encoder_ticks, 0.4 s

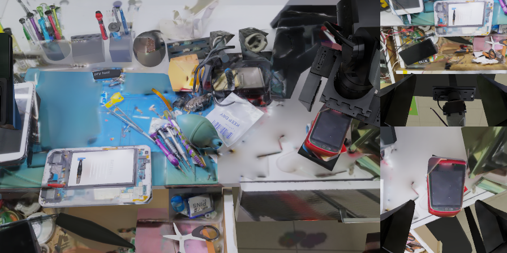R joints 0 105 84 -45 11 24, 409 -249 121, 40 -19 -90, -44 -90 -1, 87. L joints 11 85 110 -88 4 9, 268 273 323, 47 1 -88, 0 -100 -1, 87. Camera -5 -1 721, 54 3 -84, 0 -100 -3
2049,3241,3004,1538,2173,2321,87,2172,3010,3299,1047,2099,2155,87

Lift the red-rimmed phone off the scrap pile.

2054,3248,3000,1545,2183,2330,87,2172,3010,3299,1047,2099,2155,87
